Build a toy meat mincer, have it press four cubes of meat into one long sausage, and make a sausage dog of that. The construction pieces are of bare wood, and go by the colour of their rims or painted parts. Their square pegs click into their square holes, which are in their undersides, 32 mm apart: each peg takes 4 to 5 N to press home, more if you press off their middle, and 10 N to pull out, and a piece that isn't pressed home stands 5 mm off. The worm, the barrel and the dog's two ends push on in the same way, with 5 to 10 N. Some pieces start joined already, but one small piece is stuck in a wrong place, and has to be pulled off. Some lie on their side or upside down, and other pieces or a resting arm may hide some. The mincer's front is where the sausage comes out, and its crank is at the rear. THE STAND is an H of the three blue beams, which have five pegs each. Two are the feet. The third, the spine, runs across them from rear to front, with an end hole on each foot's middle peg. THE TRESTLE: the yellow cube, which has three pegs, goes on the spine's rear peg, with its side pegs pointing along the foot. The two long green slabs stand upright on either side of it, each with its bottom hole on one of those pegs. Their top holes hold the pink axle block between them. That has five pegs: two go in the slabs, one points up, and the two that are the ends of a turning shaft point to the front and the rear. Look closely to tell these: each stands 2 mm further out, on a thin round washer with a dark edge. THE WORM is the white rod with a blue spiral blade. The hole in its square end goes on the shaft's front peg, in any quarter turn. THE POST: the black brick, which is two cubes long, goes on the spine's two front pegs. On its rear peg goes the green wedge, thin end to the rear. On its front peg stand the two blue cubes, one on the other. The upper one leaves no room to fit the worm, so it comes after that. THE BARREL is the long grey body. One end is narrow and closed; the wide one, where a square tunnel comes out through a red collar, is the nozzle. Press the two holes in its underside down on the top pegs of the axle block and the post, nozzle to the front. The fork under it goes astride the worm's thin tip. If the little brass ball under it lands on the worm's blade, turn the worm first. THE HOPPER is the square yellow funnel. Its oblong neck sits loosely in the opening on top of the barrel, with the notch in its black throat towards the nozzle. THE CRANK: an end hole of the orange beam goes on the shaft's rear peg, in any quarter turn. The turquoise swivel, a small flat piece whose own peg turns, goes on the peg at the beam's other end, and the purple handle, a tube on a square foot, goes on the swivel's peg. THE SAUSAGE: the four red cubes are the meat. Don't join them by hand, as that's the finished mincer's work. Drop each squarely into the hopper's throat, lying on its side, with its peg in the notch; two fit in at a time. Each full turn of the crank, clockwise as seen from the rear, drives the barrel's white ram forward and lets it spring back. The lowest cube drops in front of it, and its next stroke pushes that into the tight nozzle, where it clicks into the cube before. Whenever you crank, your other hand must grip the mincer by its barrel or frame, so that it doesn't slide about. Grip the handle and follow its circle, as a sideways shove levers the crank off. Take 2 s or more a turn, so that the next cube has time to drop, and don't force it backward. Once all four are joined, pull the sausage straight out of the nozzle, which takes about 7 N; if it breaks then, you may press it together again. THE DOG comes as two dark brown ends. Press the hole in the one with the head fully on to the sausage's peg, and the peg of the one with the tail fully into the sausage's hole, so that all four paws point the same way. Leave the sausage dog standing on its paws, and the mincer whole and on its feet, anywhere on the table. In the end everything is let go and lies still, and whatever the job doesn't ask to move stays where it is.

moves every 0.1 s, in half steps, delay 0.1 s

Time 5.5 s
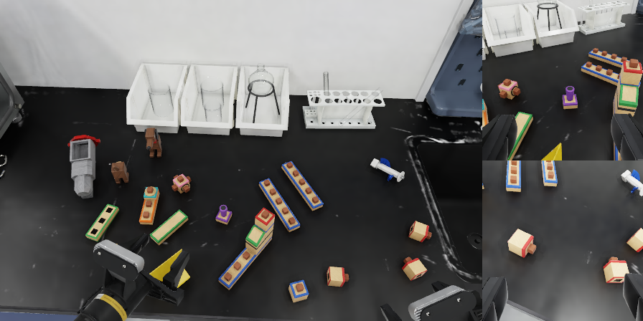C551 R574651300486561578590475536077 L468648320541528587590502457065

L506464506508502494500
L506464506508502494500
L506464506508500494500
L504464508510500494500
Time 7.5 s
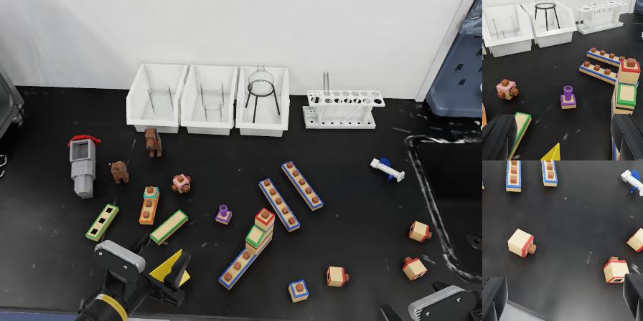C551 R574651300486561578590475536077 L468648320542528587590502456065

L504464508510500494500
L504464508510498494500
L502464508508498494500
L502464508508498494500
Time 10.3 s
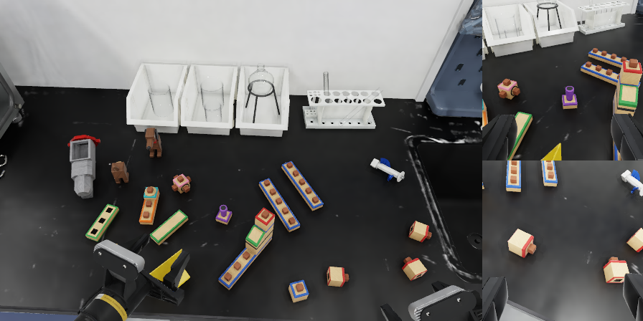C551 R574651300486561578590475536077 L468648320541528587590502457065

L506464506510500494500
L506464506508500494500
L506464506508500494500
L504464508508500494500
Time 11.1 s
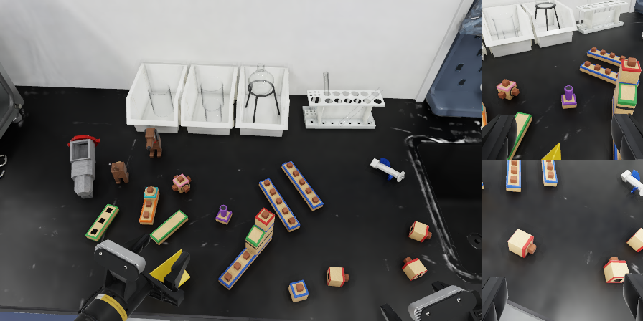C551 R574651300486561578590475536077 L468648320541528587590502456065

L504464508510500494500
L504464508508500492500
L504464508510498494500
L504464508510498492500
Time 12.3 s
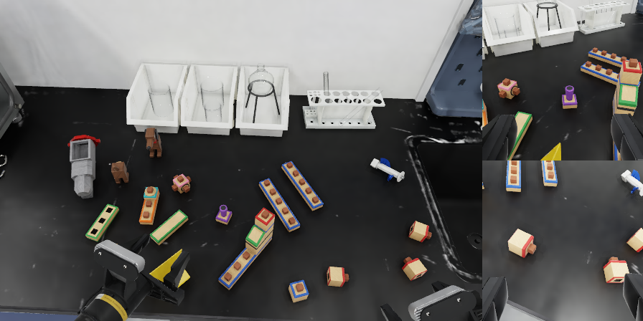C551 R574651300486561578590475536077 L468648320541528587590502457065

L504464508510500494500
L504464508510500494500
L504464508510500494500
L504464506510500494500
L504464506508500494500
L504464508508500494500
L504464508508500494500
L504464508510500492500
L504464508510500492500
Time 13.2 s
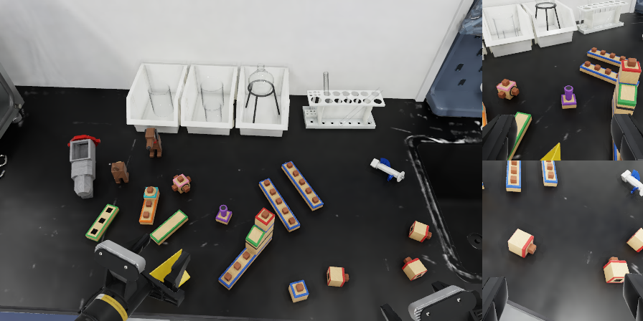C551 R574651300486561578590475536077 L468648320541528587590503456065

L504464508508500492500
L504464506508500494500
L504464506508500494500
L502464508508498494500
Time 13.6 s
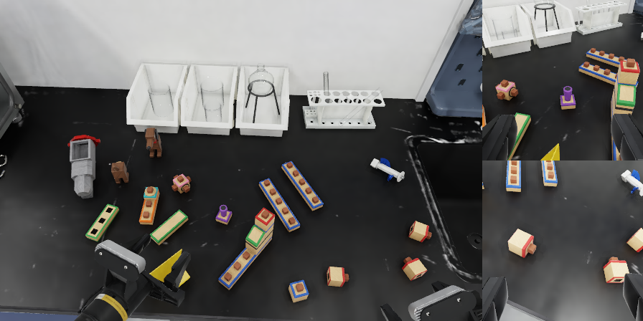C551 R574651300486561578590475536077 L468648320542528587590502456065

L502464508508498494500
L502464508508498494500
L502464508508500494500
L504464508510500494500
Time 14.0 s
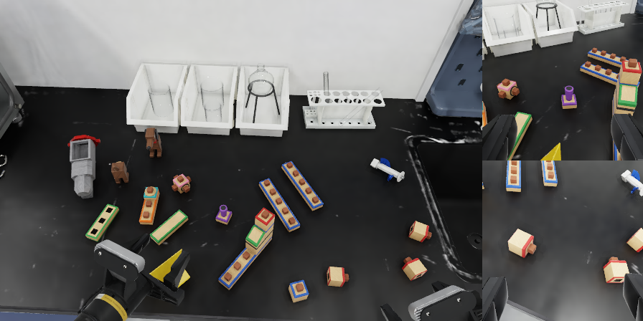C551 R574651300486561578590475536077 L468648320541528587590502457065

L504464506510500494500
L504464508510500494500
R496500502496498500500 L513466513508500494500
R494500504494494498500 L523468517506502494500
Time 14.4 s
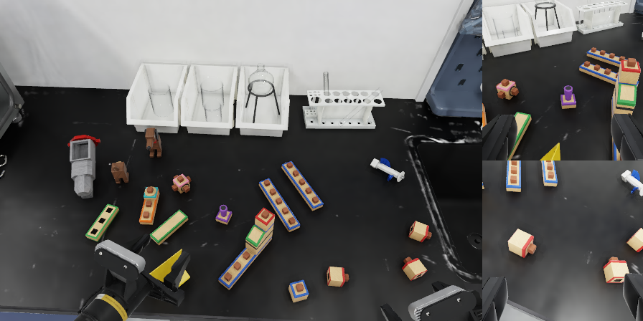C551 R574651300486561578590476536077 L468648320541528586590502456065

R484500509490486496495 L545478526504508494500
R478502511486478493495 L564484533504512494500
R478502509486480493500 L562482533506512492500
R480502509488480495495 L557480529506510492500
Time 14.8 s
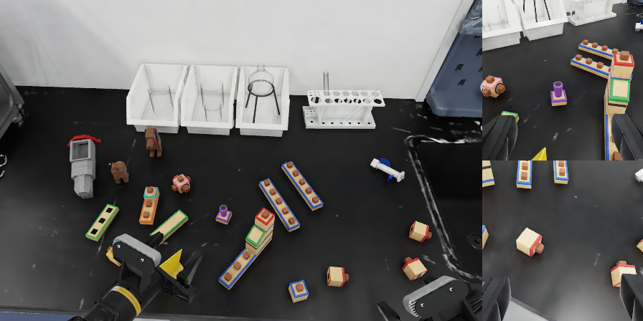C551 R571651302481567572586476545072 L476652323546533583587501451065

R482504507490482496495 L551478526508508492500
R482504505492484496500 L547476522508508492500
R484502503494486498500 L541472520510506492500
R486502501494488498500 L535468516510504492500
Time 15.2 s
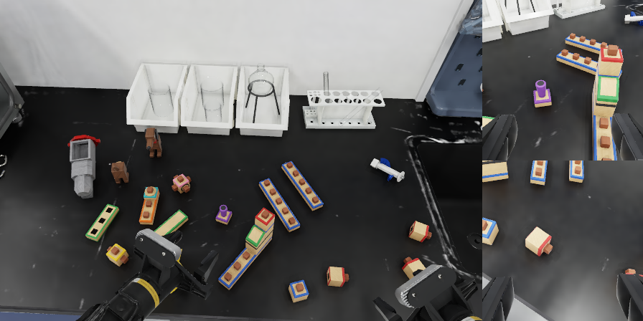C551 R569651304477570567582477552068 L482657326549536579585500447065

R488504499494490498500 L531464515510504492500
R490504498494492500500 L523460515510502492500
R490502496496492500500 L523460515512502491500
R490502496496492500500 L523460513512502489500
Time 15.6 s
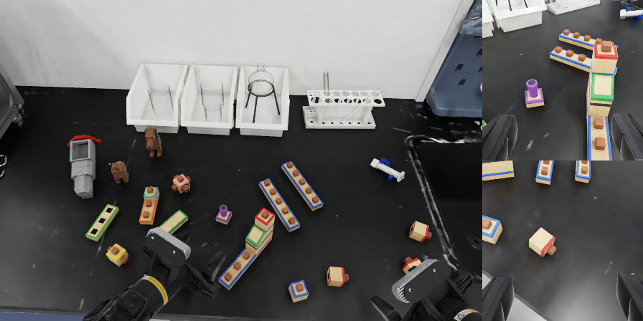C551 R568651305475572565580478556068 L485658326550537578584501446065

R490502496496492500500 L525460513512502489500
R490502496496492500500 L525460513512502489500
R492502494496494500500 L521456513512502491500
R492502494 L515454511512502491500
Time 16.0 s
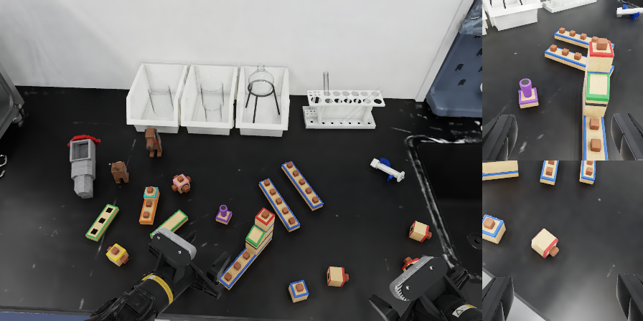C551 R567651305473572564579478558068 L487660327551537577583500445065

R494504492 L511452512512500489500
R494504492 L510452510512500489500
R496504492 L510452510512500491500
R496504492 L510452510512500491500
R496504492 L510452510512500491500
R496504492 L510452510512500489500
R496504492 L510452510512500489500
R496502492 L510452510512500489500
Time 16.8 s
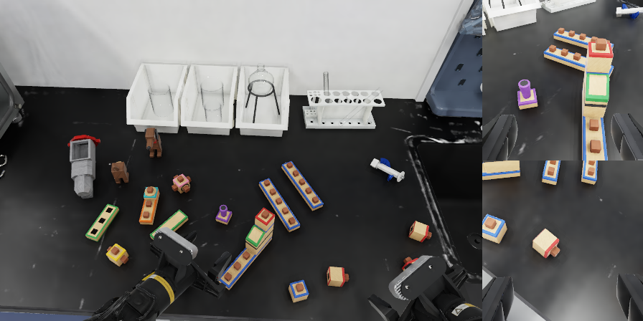C551 R567651305473573563578478559068 L487660327551537577583501444065

R496502494 L510452510512500491500
R498502496 L510452510512500491500
L510452510512500491500
R500500500 L500500500500500500500
hold
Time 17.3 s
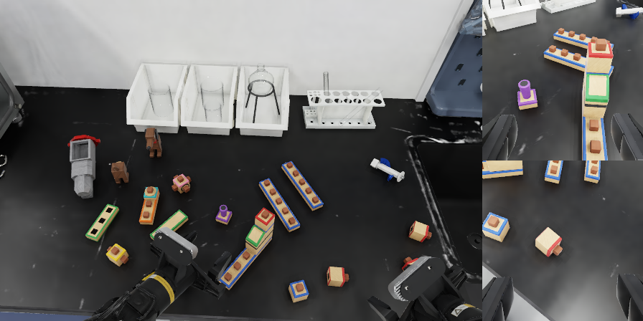C551 R567651305472573562578479559068 L487661327551538577583501444065

L502490502
L504476504506500496500
L504470506508500496500
L504468506508500494500
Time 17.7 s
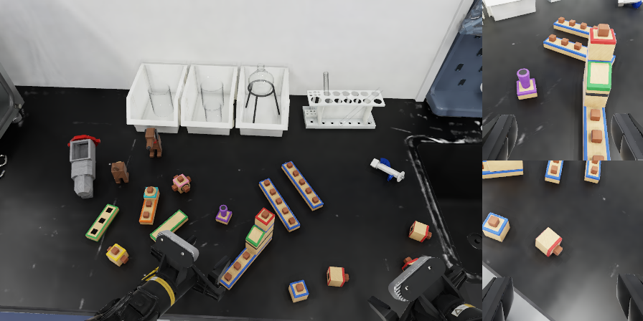C551 R567651305472573562578479559068 L487663327551540576583501444065

L506460506510500492500
L510448510512500489500
L511442512514500489500
L511444512514500489500
L510444510514500489500
L510446510512500489500
L510446510512500489500
L508446510514500489500
L508446510512500489500
L508446510512500489500
L508448510512500489500
L508446510512500489500
L508446508512500489500
L510448508512500489500
L508448510512500489500
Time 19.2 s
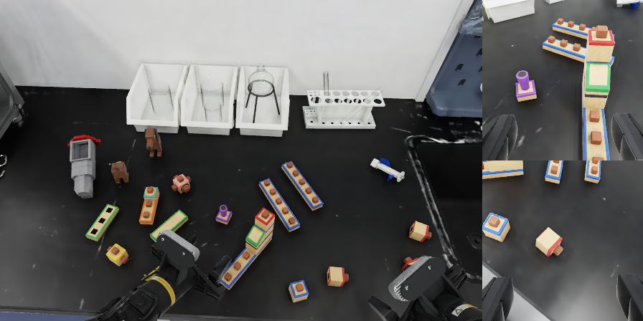C551 R567651305472573562578479559068 L487663327551540576583501444065

L508448510512500489500
L508446510512500489500
L500500500500500500500
hold
L502492502
L504476504506500496500
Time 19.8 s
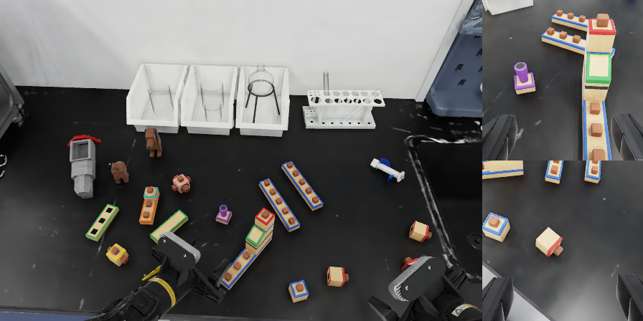C551 R567651305472573562578479559068 L487666326550544575582502443065

L504470506508500496500
L504470506508500494500
L504468506508500494500
L504468506508500494500
L504468506508500494500
L504468506508500494500
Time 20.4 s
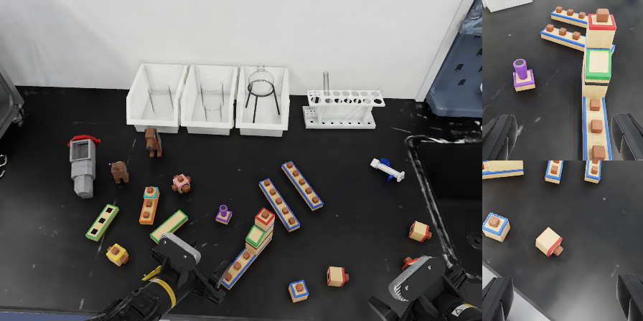C551 R567651305472573562578479559068 L487667326550544574582502443065

L504468506508500494500
L504468508508498494500
L504468508508498494500
L504468508508498494500
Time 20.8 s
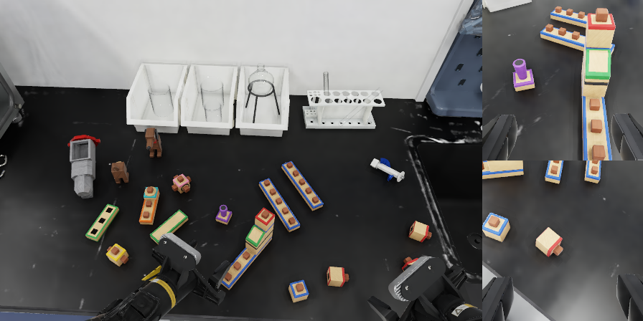C551 R567651305472573562578479559068 L486667326550544574582502443065

L504466508508498494500
L504466508508498494500
L504466508508500492500
L504466506508500492500
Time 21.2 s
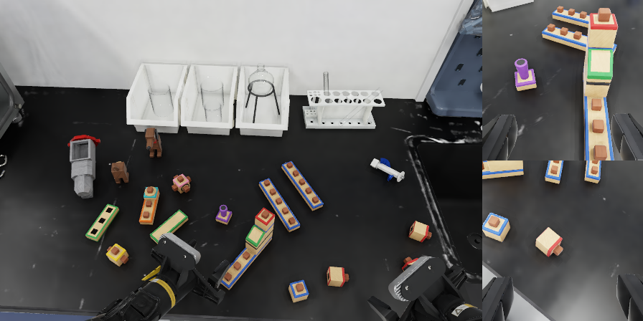C551 R567651305472573562578479559068 L486667326550544575583502444065

L506466506508500492500
L506466506508500492500
L504466508508498492500
L504466508508498492500
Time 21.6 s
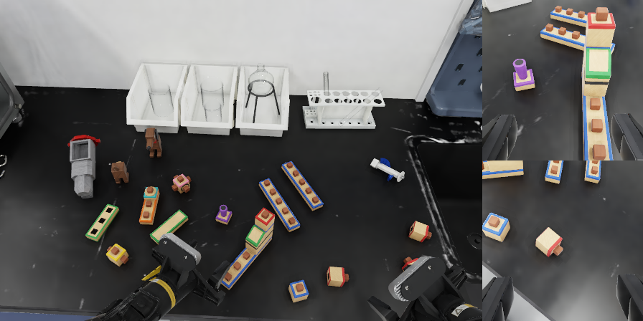C551 R567651305472573562578479559068 L486667326550544574582503443065

L504466508508498492500
L504466508508498492500
L504466508508498492500
L504466508508498492500
L504466508508498492500
L504468508508498494500
L504470506506498494500
L504476506506500496500
L504480504506502496500
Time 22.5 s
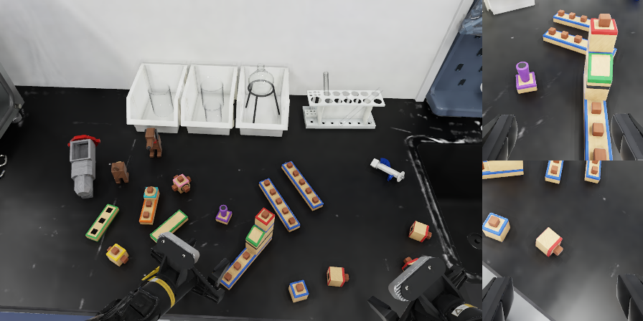C551 R567651305472573562578479559068 L486665326550543575583501444065

L504482504
L506482504
L506484504
L504484504
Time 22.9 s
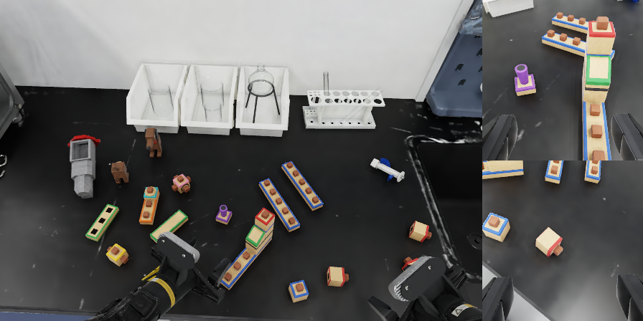C551 R567651305472573562578479559068 L487665326551542575582501443065

L504484504
L504484504
L504484504
L504484504
L504486502
L502490502
L502494502
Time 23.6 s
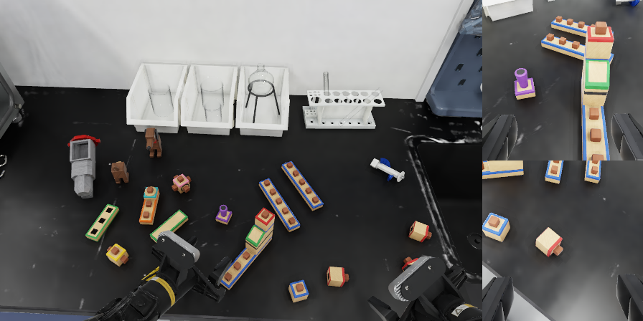C551 R567651305472573562578479559068 L487664326551541575582501443065

L500494502
L500494500
L500496500
hold
hold
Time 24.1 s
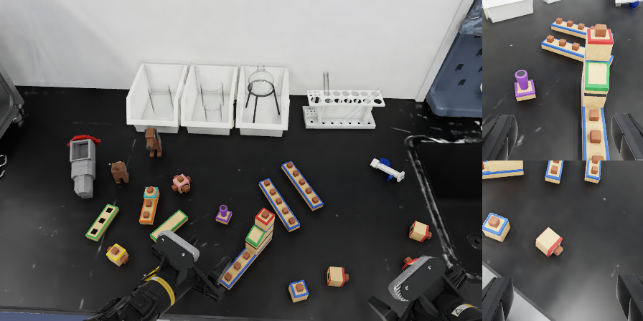C551 R567651305472573562578479559068 L487663326552540576582501443065

hold
L504484504502498498500
L506460508508498492500
L506450510510498492500
L506468506508500494500
L502488502
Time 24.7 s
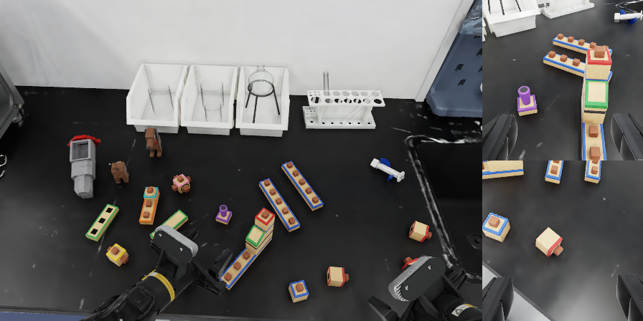C551 R567651305472573562578479559068 L488657328553534578583501444065

hold
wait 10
R494500500498496500500 L506490502502500498500
R490500502496492500500 L512478503504502496500
R478500509492480500500 L534468508510506494500
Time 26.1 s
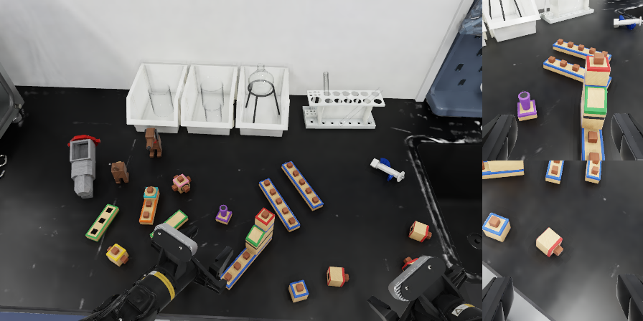C551 R566651305471574561577479561068 L488656328553533578583500444065

R467500514488470501500 L553458514514508489500
R459500520488464501500 L563494513508510496500
R459500520488462503500 L559534511498510502500
R463500516490466502500 L548552508494508506500
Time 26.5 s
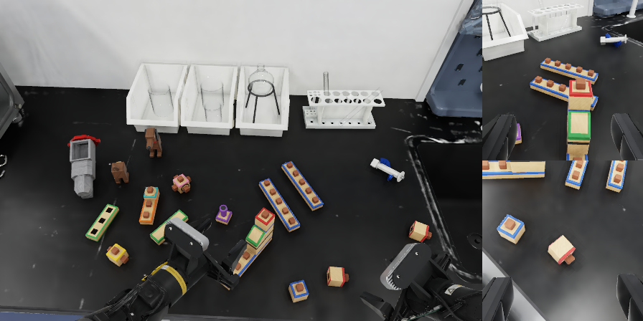C551 R561651309462577550565484574068 L497654330558528576579499439065

R466500510492470504500 L534554504492506506500
R470500505494476504500 L522546503494504506500
R474500501494480504500 L514538503494502506500
R478500497494484504500 L512530501496500506500
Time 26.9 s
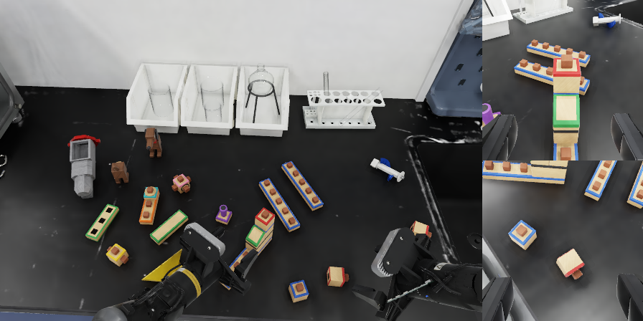C551 R558651312455578543555487582068 L501663330559534573578500437065

R478498495496486506500 L510524502496500504500
R480498493496488506500 L508520502
R480498491496488506500 L508516504498500504500
R480498491496488504495 L508514504
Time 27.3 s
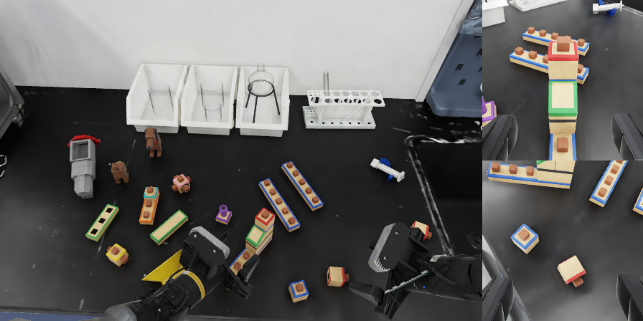C551 R556651314452578540552488585068 L502667330559537572578499437065

R480498491496488504495 L506514504498502504500
R480498491494488506500 L506516504
R481498489494488506500 L504510502
R483496485496490506500 L504504502
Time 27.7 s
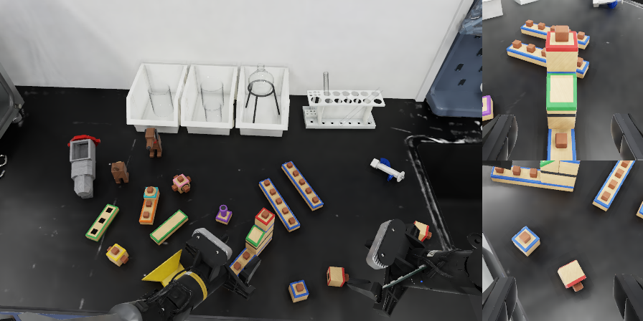C551 R555652315451578538548489587063 L502670330558539571577500437065

R487496485496494504500 L504500502
R487496485496496504500
R489496484496496504500
R489496484496496504500
R489496484496496504500
R489496484496496504500
R489496484496496504500
R489496486
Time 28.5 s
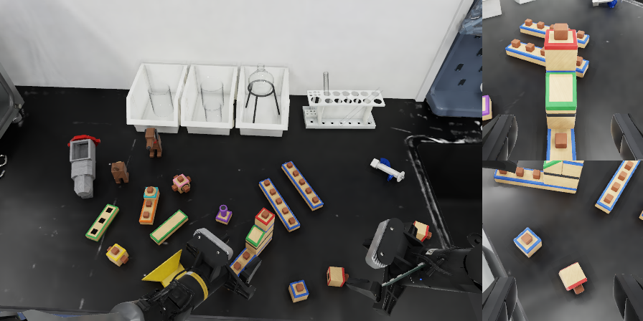C551 R555652315450578537547489587063 L503670330559539571577500437065

R492496490
R494496492
R496496494
R496496494
R496496494
R496496494
R496496494
R496498496
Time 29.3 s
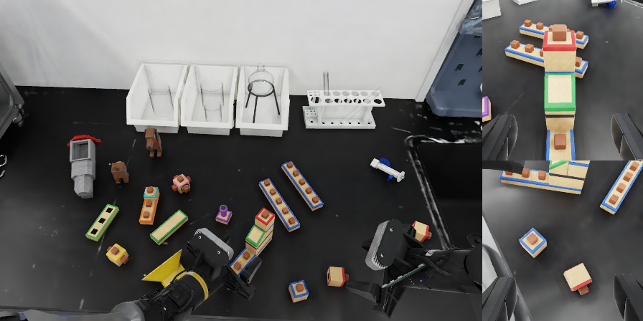C551 R554651314449578536547490588063 L503670330559539571577500436065

R498500496
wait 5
R496502502498496502500 L500502502
R492500504498492502500 L502502504
R483500515498482504500 L506504508
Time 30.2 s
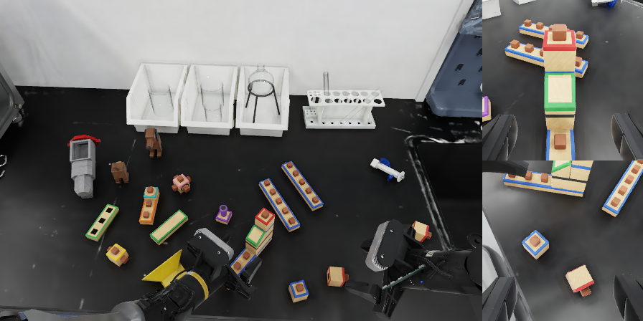C551 R553651313447577535545491589063 L503670330559539571577500436065

R475498525500474508500 L506506510
R470498533502466510500 L506504510
R468498534503466512500 L504500508
R473498527503470512500 L504498506
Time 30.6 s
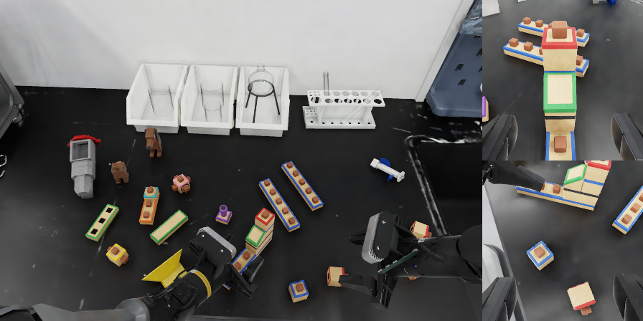C551 R549651318439575526532493595063 L504671331558539571577500436065

R477498521502474510500 L502498504
R481498517504478510500
R483496515504482508500 L500496500
R484496511502484508500 L500494500
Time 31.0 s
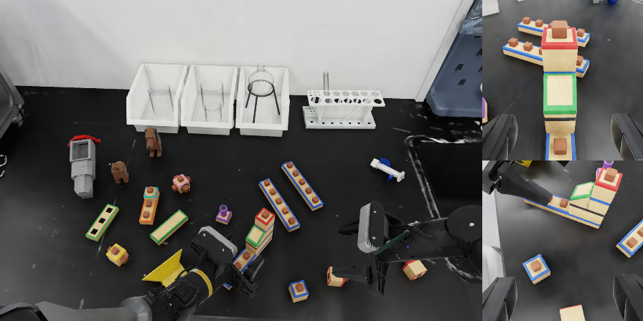C551 R546652322433571520521492597063 L504672332558540571577500436065

R486494507502486508500 L500494500
R488494507502488508500 L500496500
R490494508504490506500 L500494500
R492494506502492506500 L500494500
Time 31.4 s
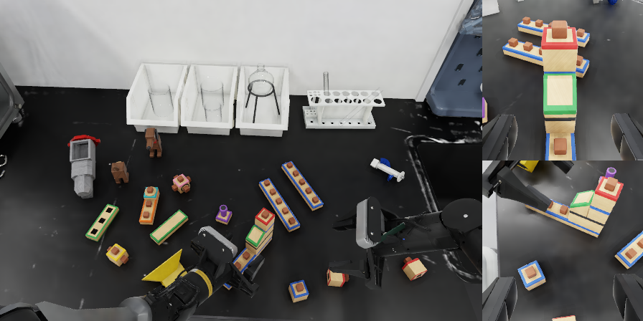C551 R545652324430570518517491598063 L504672332558540571577500436065

R494494502502494504500 L500496500
R494492498500494504500 L500496500
R496492496 L500494500
R494492494 L500494500
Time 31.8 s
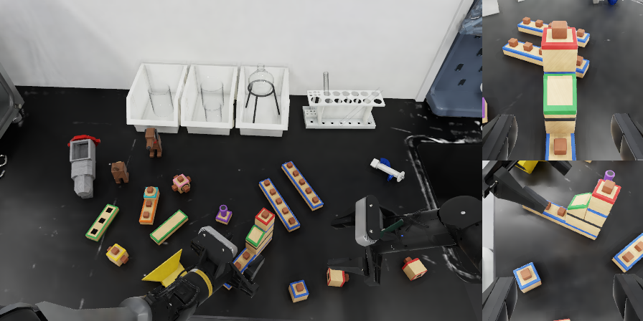C551 R545652325430569518516490598063 L504672332558540571577500436065

R496492494 L500496500
R496492494 L500496500
R496492494 L500494500
R496492494 L500496500
R496492494 L500496500
R496492494 L500494500
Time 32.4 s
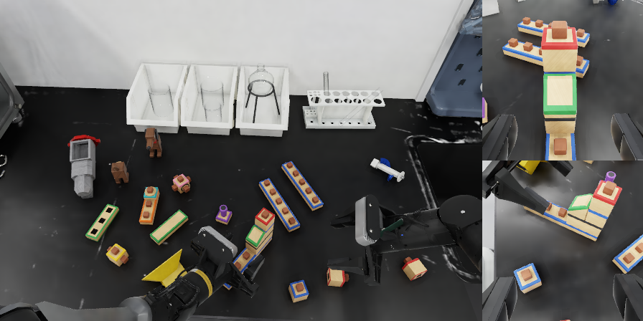C551 R544652325429569517515491598063 L504672332558540571577500436065

R498494496 L500496500
L500496500
L500494500
L500496500
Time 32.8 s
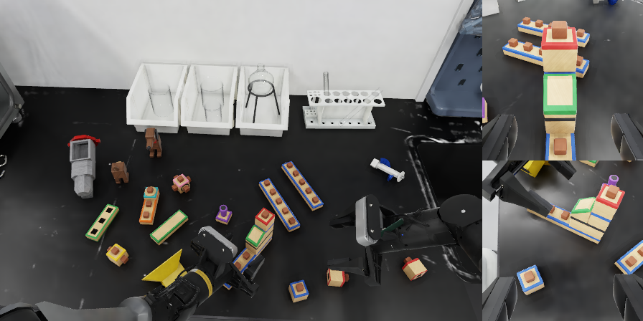C551 R544651324429568517514491599063 L504672332558540571577500436065

L502496504
L504496506
L511500516
L515504521
L519508527
L521508529
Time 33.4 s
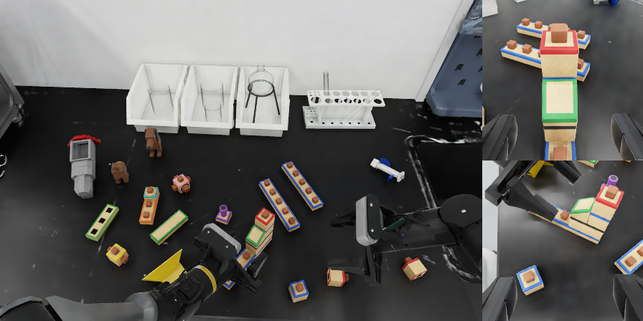C551 R544651324429568517514491599063 L507673335558540571577500436065

L521506531
L521506531
L521504529502498500500
L519504527
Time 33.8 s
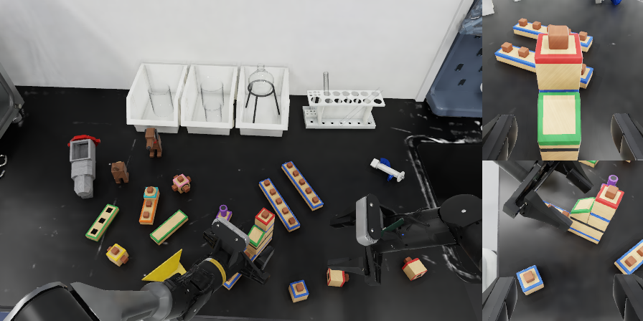C551 R544651324429568517514491599063 L511675340558539571577500436065

L513500521
L509500516
L509498514
L509498514
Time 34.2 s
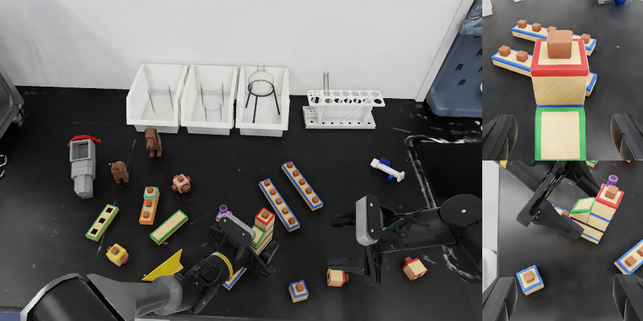C551 R544651324429568517514491599063 L513677343558539571578501437065

L509498514
L507496514
L507494514
L502492510502498498460
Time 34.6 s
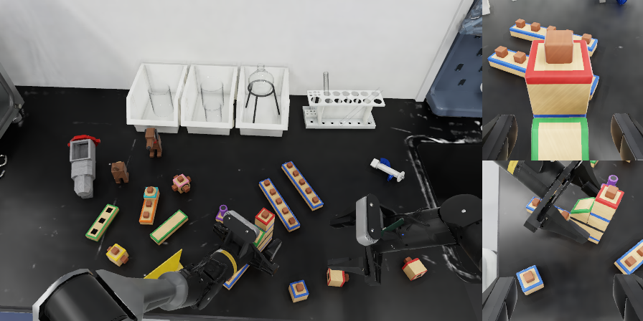C551 R544651324429568517514491599063 L515678345558540571578501437065

L500490506502498498460
L498488502502500498460
L498486502502500498469
L498486502502500498470
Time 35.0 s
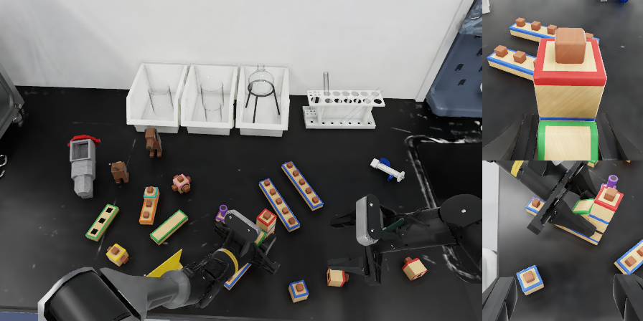C551 R544651324429568517514491599063 L515679346558540571578501437031

L500486502502500498470
L500486500
L500486502
L498486502
L498486502
L500486502
L500486500
L500486500
L498486502
L498486502
L500486502
L500486500
L500486500
L498486502
L498486502
L498486502
R490500500498498498500 L500480502
R480498501496496496500 L500472502
R452496502492492490500 L494460504504500498490
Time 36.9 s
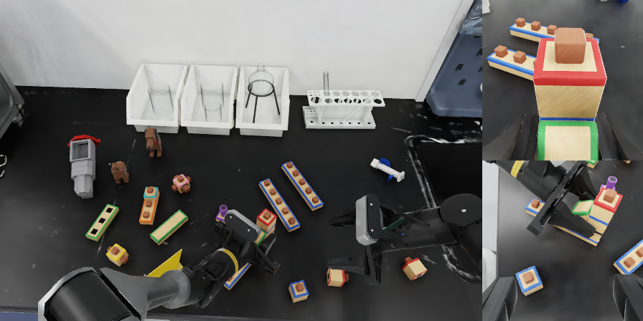C551 R543650325429568517514490599063 L515679346557540571578501437031

R430500503487490485500 L488446507
R442508503487492487500 L490446506506500496490
R444514501487494487500 L479440515510502494490
R442518503489494486500 L469438519512502491490
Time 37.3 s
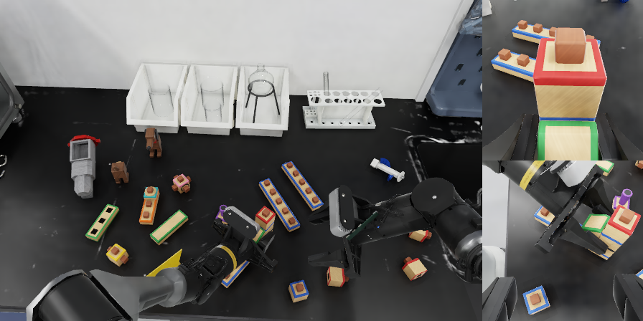C551 R532649325432572508507495600063 L514676346557541571577502437031

R452518504491494488500 L465440522512506489490
R468520506494496490500 L467442518514510489490
R488516507498500494500 L477446511514514489490
R496512506 L488448505513518487490
